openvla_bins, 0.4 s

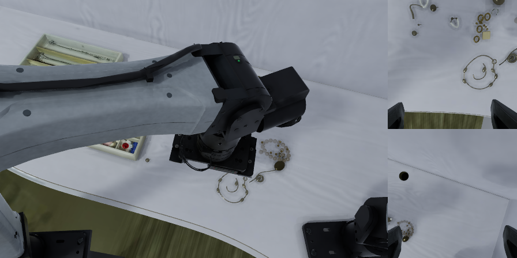R 362 -165 393, -4 0 100, 100 -4 4, 98. L 30 54 488, -3 37 93, 98 20 -5, 84. Camera 567, 3 -46 -89

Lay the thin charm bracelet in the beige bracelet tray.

128 128 128 128 128 128 255 157 157 161 116 129 134 218
